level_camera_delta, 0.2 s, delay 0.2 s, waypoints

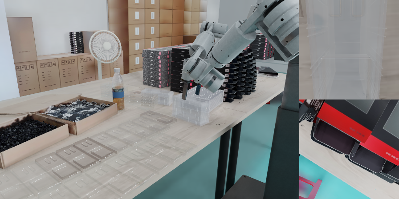R 573 117 1530, -22 96 20, 6 -19 98, 94. L 199 350 1160, -11 98 14, 73 -1 68, 94. Camera 478, 0 31 95, 100 0 0

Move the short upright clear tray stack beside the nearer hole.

R501500500500500500500 L501513502500501500500
